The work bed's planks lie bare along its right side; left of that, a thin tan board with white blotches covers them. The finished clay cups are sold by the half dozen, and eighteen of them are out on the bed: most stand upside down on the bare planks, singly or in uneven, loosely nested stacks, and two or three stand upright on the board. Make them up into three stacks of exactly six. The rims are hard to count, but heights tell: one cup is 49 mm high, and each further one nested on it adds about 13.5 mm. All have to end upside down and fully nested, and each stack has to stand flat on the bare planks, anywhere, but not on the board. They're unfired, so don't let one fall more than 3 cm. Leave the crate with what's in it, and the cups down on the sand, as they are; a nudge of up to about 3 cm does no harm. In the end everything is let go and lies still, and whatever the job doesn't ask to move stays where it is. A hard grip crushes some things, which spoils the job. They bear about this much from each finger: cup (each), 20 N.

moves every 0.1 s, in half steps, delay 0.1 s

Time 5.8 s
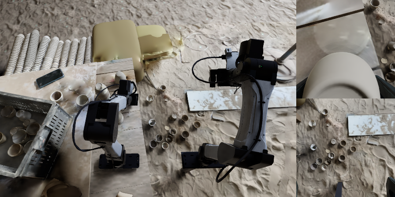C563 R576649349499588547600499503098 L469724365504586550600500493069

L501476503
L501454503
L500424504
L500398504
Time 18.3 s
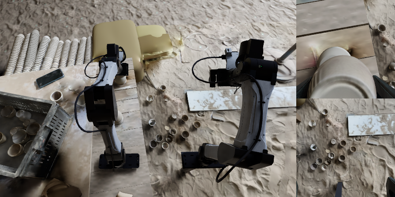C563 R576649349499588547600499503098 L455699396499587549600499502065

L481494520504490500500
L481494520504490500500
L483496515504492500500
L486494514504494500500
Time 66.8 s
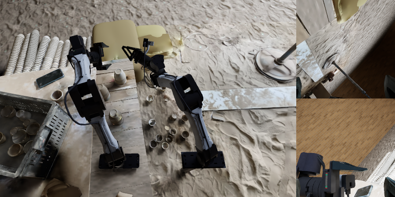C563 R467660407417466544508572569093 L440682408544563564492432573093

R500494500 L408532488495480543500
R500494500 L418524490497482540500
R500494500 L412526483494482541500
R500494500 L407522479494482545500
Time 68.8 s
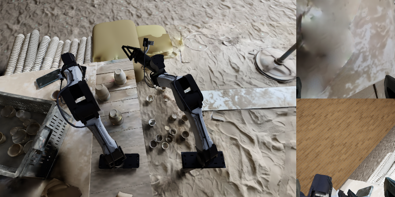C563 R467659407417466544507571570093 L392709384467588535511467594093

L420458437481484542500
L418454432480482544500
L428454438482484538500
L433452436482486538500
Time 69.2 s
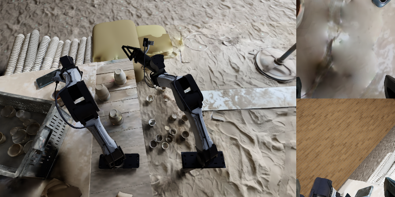C563 R467659407417466544507571570093 L384710376454586523510480597093

L437448442483486536500
L443448444484486534500
L445448449484488533500
L453450452486488529500
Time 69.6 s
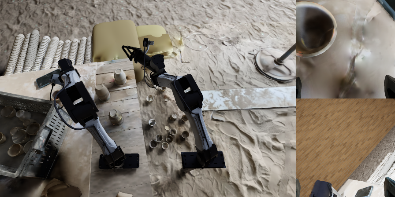C563 R467659407417466544507571570093 L378710370444582513508490599093

L459450457489490526500
L464448461493490523500
L465448464493490523500
L466448467493490521500
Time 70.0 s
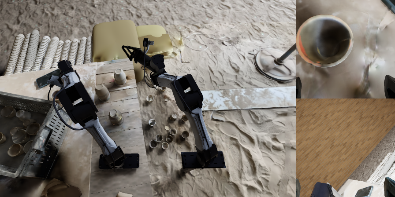C563 R467659407417466544507571570093 L376710366440579507507496600093

L466448467493490521500
L468450467494490519500
L473452472497492518500
L477454477498492516500
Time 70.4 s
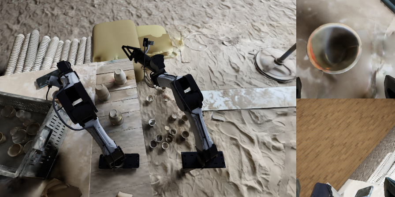C563 R467659407417466544507571570093 L374709363437578504505499600093

L480454481500494515500
L479452483500494515500
L481452483501494513500
L484458487502494512500
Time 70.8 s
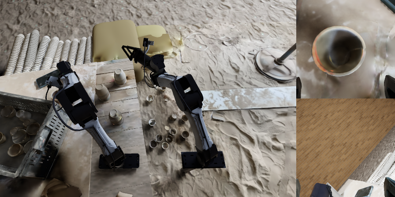C563 R467659407417466544507571570093 L373707362435576503504500600093

L489472491501496507500
L493488495
hold
hold
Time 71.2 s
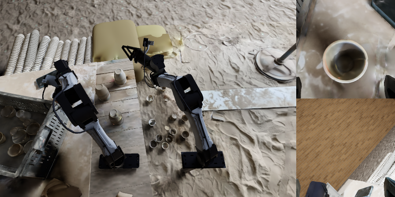C563 R467659407417466544507571570093 L371703361432573502503500600093

hold
hold
L501502503
L501502503
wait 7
L501504503
L501504503
L501504503
L502504501
L502506501
L502506501
L488520502500500500495
L475534503500500500495
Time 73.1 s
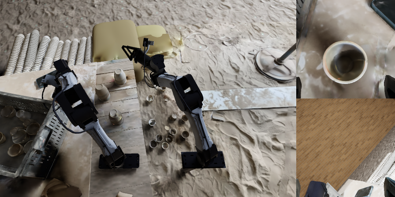C563 R467659407417466544507571570093 L371702361432573502503500600091

L475534503
L471536503
L474528506
L472524510
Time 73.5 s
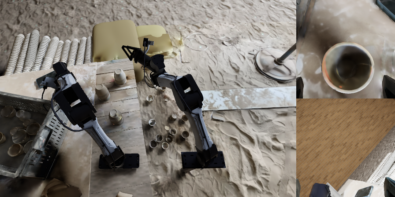C563 R467659407417466544507571570093 L368708360433574501502500600089

L478518511
L479516509501502503495
L482514508501502503495
L480516507
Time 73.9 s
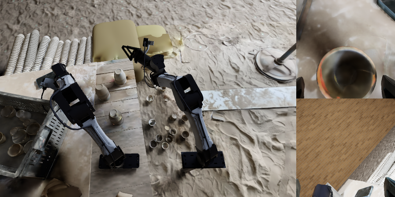C563 R467659407417466544507571570093 L365710361432574501502500600084

L481518505
L481520505
L482518506
L486514507502500501495
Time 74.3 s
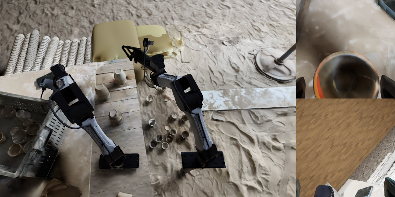C563 R467659407417466544507571570093 L363712361432574501502500600084

L489508506502500501495
L491506505502502501495
L492506503
L495508502
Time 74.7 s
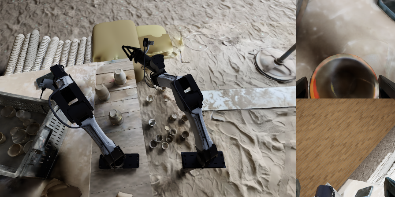C563 R467659407417466544507571570093 L363712362432574502502500600077

L495508502
L496508500
L498508499
L500506500498500499495
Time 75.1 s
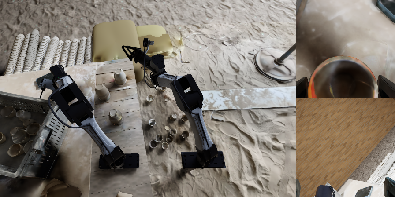C563 R467659407417466544507571570093 L362713362432573502503499600077

L501504498498500499495
L503502499498500499495
L501500498500500500495
L501498498500500500495
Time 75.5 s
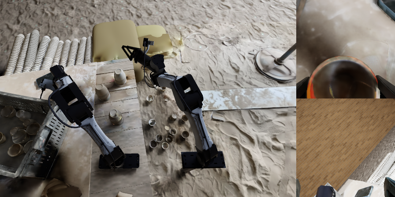C563 R467659407417466544507571570093 L362713362432573502503500600069

L501498498500500500495
L501500498
hold
hold
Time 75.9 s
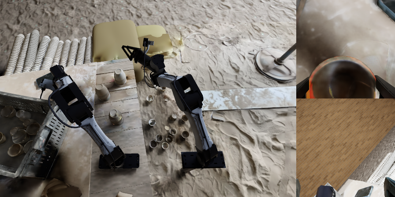C563 R467659407417466544507571570093 L362713362432573502503500600068

L503498499500498500508
L501500498
L501500498
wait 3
L504476502
L505452504501500498500
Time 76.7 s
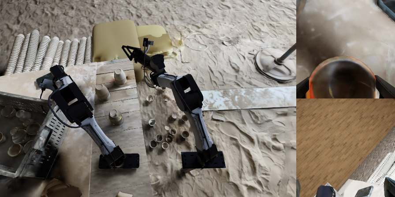C563 R467659407417466544507571570093 L362713362432573502503500600068

L515430521509504495500
L524412542518508492500
L524418542520508493500
L535414551526510489500
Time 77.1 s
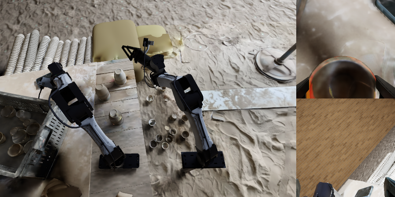C563 R467659407417466544507571570093 L363708364436577503503498600068

L548414563532512485500
L550418568533514483500
L556416573536514480500
L563416573537514478500
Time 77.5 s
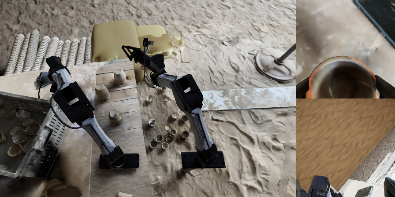C563 R467659407417466544507571570093 L368702372444581515508487599068

L561418566534514480500
L570418568535514478500
L574416567536516476500
L571416564534514475500
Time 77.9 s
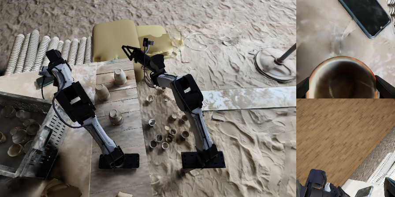C563 R467659407417466544507571570093 L376697380455585528510474596068

L576414563535514473500
L579414565536516471500
L578426558531516472500
L585430557529516471500
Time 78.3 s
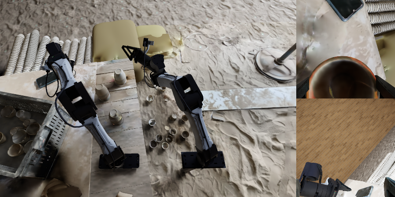C563 R467659407417466544507571570093 L385689389468585541511460591068

L587432555530516469500
L585438552527516470500
L587438551526518468500
L592438551527518466500
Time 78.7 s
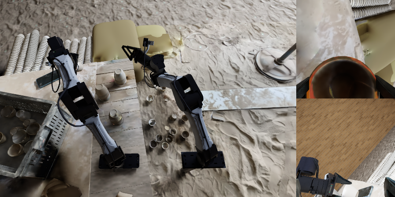C563 R467659407417466544507571570093 L396683395482584551510450586068

L584446548524516467500
L592454544523518464500
L597456544522520462500
L587460540519518465500
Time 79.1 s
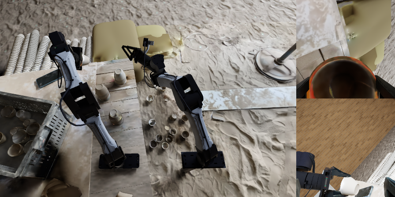C563 R467659407417466544507571570093 L407677401498580560506441580068

L592456540520520463500
L597458538520522461500
L588466532517520464500
L596464529517522459500
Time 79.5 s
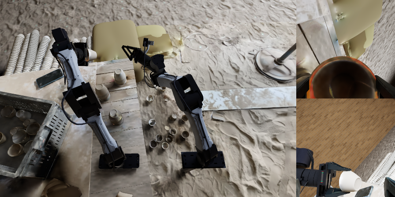C563 R467659407417466544507571570093 L418673405515575565502434575068

L602460527517522457500
L588464523515520463500
L595462522516524461500
L601460518516526457500
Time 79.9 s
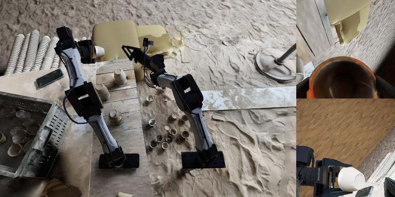C563 R467659407417466544507571570093 L429670407531568566496432573068

L585464515515522463500
L593468510515524459500
L596468507513526458500
L583464504513524464500
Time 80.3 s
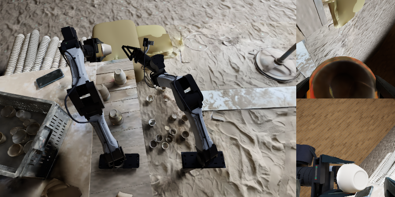C563 R467659407417466544507571570093 L439670409548560564489432572068

L582450501516524466500
L575452496516524467500
L572458493514522467500
L567454491514522471500
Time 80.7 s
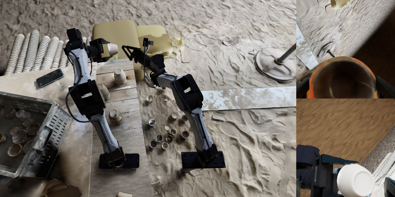C563 R467659407417466544507571570093 L448669409560552561484433572068

L560450490514520476500
L554444490515518478500
L550448488515516480500
L547452487514516482500
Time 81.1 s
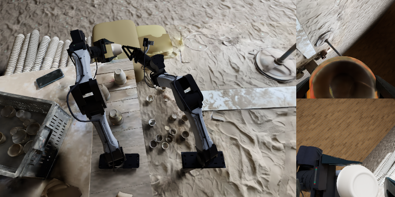C563 R467659407417466544507571570093 L453669409567546558482434573068

R500500500501500503500 L545448486516516483500
L545442486518516483500
L541442484517514485500
L536442487515514489500
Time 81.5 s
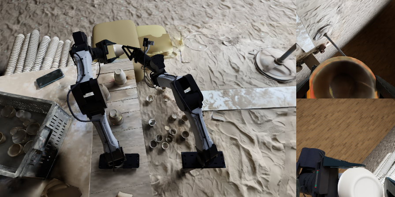C563 R467659407417466544507572569093 L456669409571542556480435573068

L531442487515512491500
L527444487516510493500
L526444489516510493500
R500506500 L526444489516510493500
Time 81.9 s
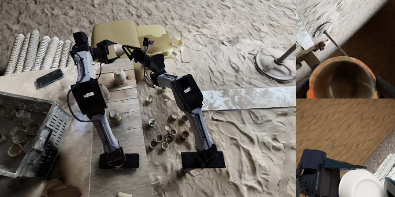C563 R468658407417464544507571570093 L457668408572540556480435573068

R500508500 L522452489513510495500
R499510502 L516466492508506497500
R499512502 L506486496
R499512502
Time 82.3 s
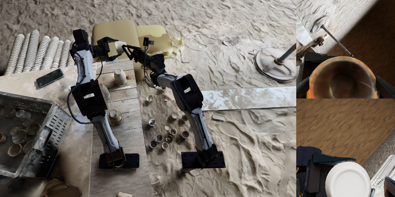C563 R468657407418464543506570571093 L460662407575535555481431570068

R499512502 L497502503
R499512502 L497502503
R499512502 L497502503
R499510502 L497502503
R499510502 L497502503
R499510502 L497504501
R499510502 L497506501
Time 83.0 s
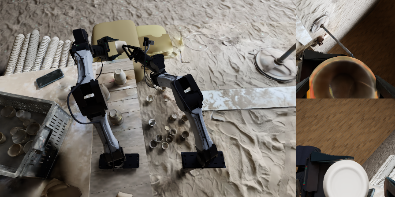C563 R468657407418464543506570571093 L460661407575535555481431570068

R497510501 L497508501
R497510501 L497508501
R499508502 L497506501
R500506500 L497506501
L499506502
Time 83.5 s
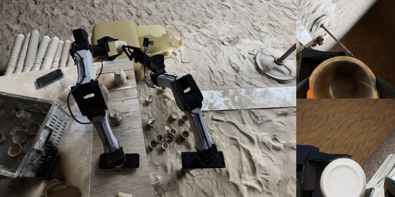C563 R468659407417464544506571570093 L460661407576535555481431570068

L499506502
L499506502
L497506501
L497506501
R477502499499500497495 L499506502
R452504500498500499495 L499504502
R436504502498500499495 L499504502
R425502499499500497495 L499504502
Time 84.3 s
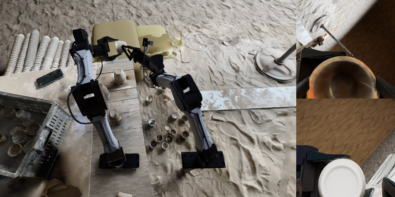C563 R464659407418464544506571570088 L460661407575536555481431570068

R440502499499500497495
R457496504501502498495
R479496509501504498495
R490496509501504498495
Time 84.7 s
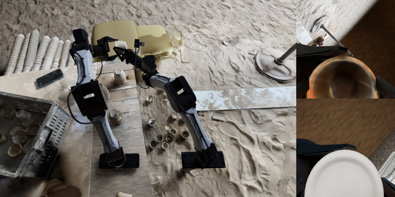C563 R456660406417465543505572569080 L460661407575536555481431570068

R493496506501504498495
R494494504503502499495
R493492501503502499495
R493492501503502499495
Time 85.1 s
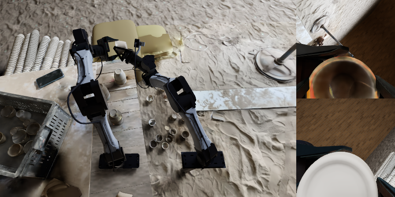C563 R456660407417465544506572569073 L460661407575536555481431570068

R494494500503502499495
R494496500503500499495
R496498498501500498495
R497496497
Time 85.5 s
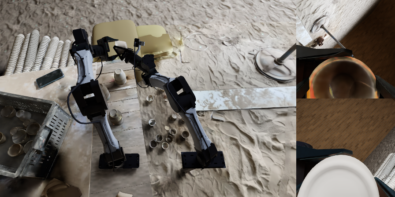C563 R456660408418465545508572569068 L460662407575536556481431570068

R497496497
R498496495
R498496495502498501508
R498494495
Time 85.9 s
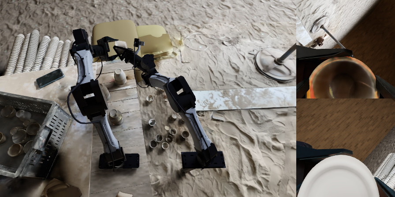C563 R456660408418466545508572569068 L460662407575536556481431570068

R498494495 L501500498500500500525
R498496495 L501500498500500500525
R500494496 L501500498500500500514
R504492500
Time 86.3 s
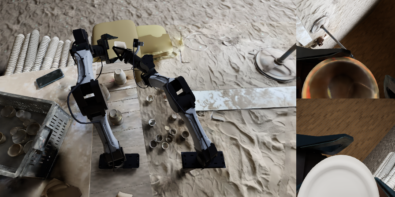C563 R454660407417466544507572569068 L460662407575536556481431570092

R507492503
R509494504
R516492504 L477504497
R522490505 L455508494
R529490503 L436512493502502501500
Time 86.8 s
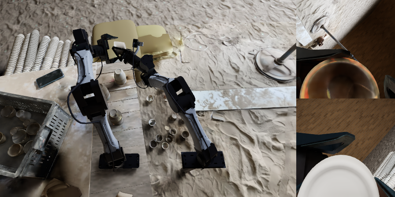C563 R454660407417466544507572569068 L459662407575536555482431570092

R537488504 L412514492503502503500
R537486509499504497500 L417512487508502512500
R532478511499504497500 L431508483514504519500
R514464514499508491500 L450504479518506529500
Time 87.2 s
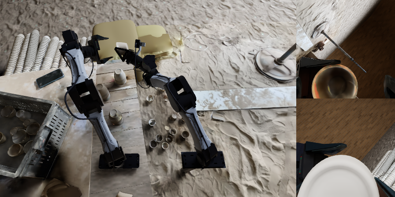C563 R458664409416468545509573568068 L444664407572538558484428567092

R498456516499510487500 L454500485523508538500
R485452522500514478500 L447502491527506546500
R479444526501516477500 L440508493525504549500
R477448525501520472500 L437514491524504553500
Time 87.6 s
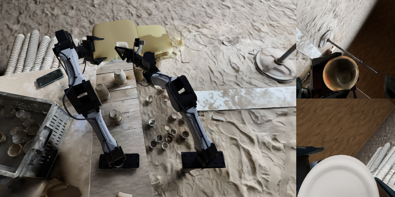C563 R456665413416478549519573566068 L438663406567543561500418557092

R471458518500518470500 L435512490523504555500
R469472511497518464500 L433508490525504556500
R470480509498516462500 L431508489522506557500
R477492508497516460500 L429504488521506559500
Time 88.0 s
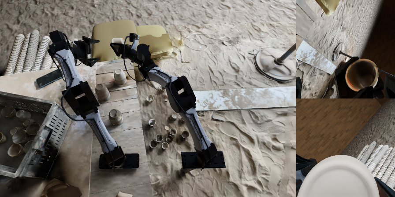C563 R450663416416492554535569564068 L430666405557551564521415548092

R482502508498514458500 L430498486522508561500
R486518503497514454500 L431498484521508560500
R485534500496512451500 L430496482520510562500
R487554495495510448500 L428492481519510564500
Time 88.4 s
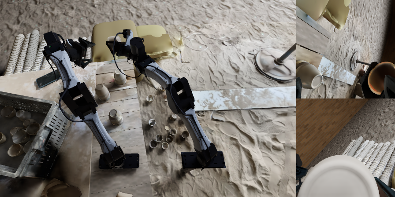C563 R447661416419507558550560562068 L420668403546558567544419540093

R488570493494508446500 L427488478519510564500
R492592488491506442500 L426484476516512565500
R495606487489506442500 L426482474516512565500
R501610481490504440500 L427478472514512566500
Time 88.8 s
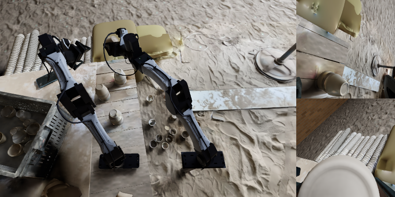C563 R445666414423525559563546562068 L411671401534565568565431533093

R505604476492502440500 L426476470513514568500
R510596470494500441500 L427476468510514569500
R515590469495498444500 L426478465509514568500
R519588465495496444500 L424480464507514568500
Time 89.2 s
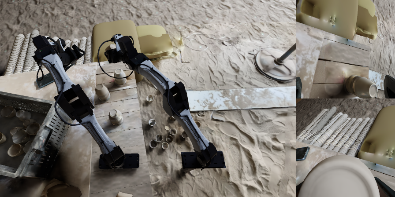C563 R445677410432545558572530562068 L401673397521570568583451526093

R521588465496494446500 L426478465505516567500
R520572473496496457500 L442474474507512552500
R519566475496496464500 L450472475504510549500
R517558479496496468500 L456472475503510545500
